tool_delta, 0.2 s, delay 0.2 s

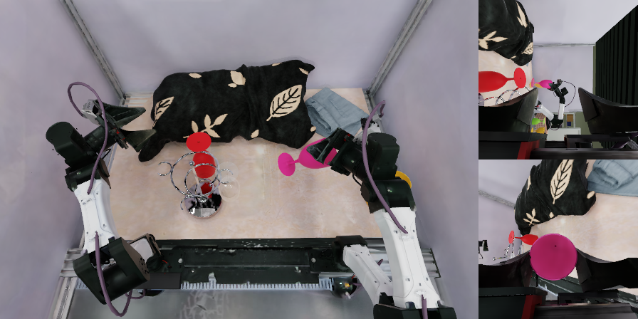R 216 678 409, -36 45 82, 77 63 -1, 81. L -273 571 452, 69 -1 72, 1 -100 -3, 88. Camera 959, -3 87 50, 100 3 0

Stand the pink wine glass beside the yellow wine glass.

R484617475459492456481 L502496495502497495501
